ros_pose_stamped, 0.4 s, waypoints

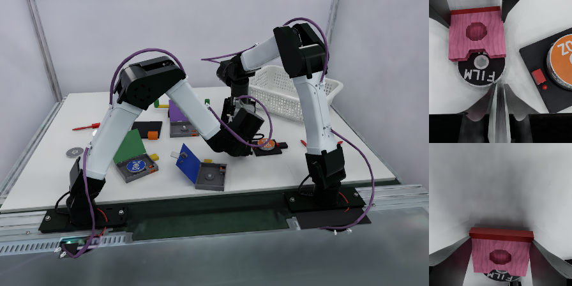R 357 -136 18, 22 -6 -97, -26 -97 0, 62. L 261 -132 19, 88 -29 -39, -31 -95 0, 12. Camera -575 52 607, 82 -9 -56, -11 -99 0
right_pose: {position: {x: 0.3572, y: -0.1363, z: 0.0183}, orientation: {x: 0.985, y: -0.130, z: 0.115, w: 0.015}}
right_gripper: {position: 0.0622}
left_pose: {position: {x: 0.2608, y: -0.1325, z: 0.0190}, orientation: {x: 0.823, y: -0.130, z: 0.546, w: 0.089}}
left_gripper: {position: 0.0120}

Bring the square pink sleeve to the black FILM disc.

right_pose: {position: {x: 0.3344, y: -0.1346, z: 0.0176}, orientation: {x: 0.989, y: -0.122, z: 0.088, w: 0.012}}
right_gripper: {position: 0.0218}
left_pose: {position: {x: 0.2907, y: -0.1276, z: 0.0217}, orientation: {x: 0.822, y: -0.110, z: 0.554, w: 0.075}}
left_gripper: {position: 0.0117}
